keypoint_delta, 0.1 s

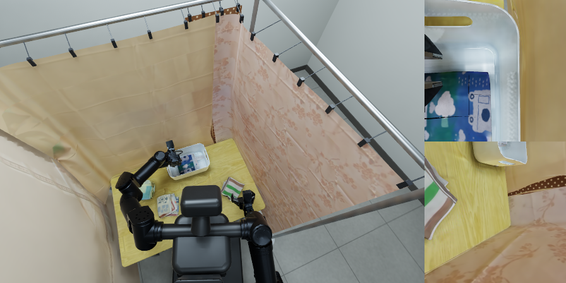R 185 1302 355, -13 56 82, 99 -1 16, 107. L -257 1368 571, -5 99 13, 95 1 31, 28. Camera 1470, 0 87 49, 100 0 0

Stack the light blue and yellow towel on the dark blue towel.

L498448504505499505496500502
